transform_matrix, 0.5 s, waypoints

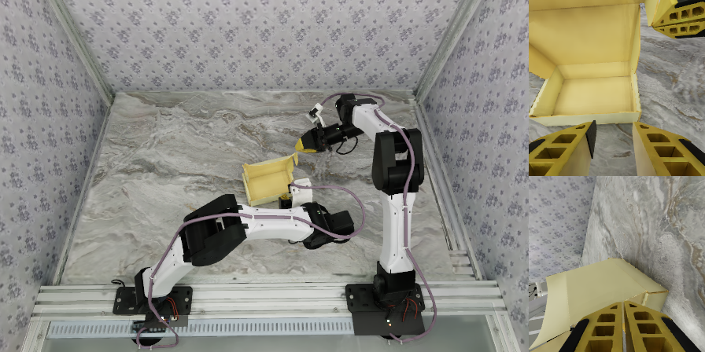R 422 -99 104, -11 90 -41, 33 -36 -87, 0. L 263 -68 82, 86 21 -46, 22 -97 -4, 30. Camera -186 15 942, 52 -1 -86, -1 -100 0
right matrix: 0.938 0.328 -0.114 0.422 0.236 -0.359 0.903 -0.099 0.255 -0.874 -0.414 0.104; gripper: 0.000
left matrix: 0.455 0.222 0.862 0.263 0.068 -0.974 0.215 -0.068 0.888 -0.039 -0.458 0.082; gripper: 0.030

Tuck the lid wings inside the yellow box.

right matrix: 0.939 0.325 -0.114 0.421 0.233 -0.359 0.904 -0.098 0.253 -0.875 -0.413 0.104
left matrix: 0.211 0.188 0.959 0.334 0.003 -0.981 0.192 -0.076 0.977 -0.038 -0.208 0.086; gripper: 0.031
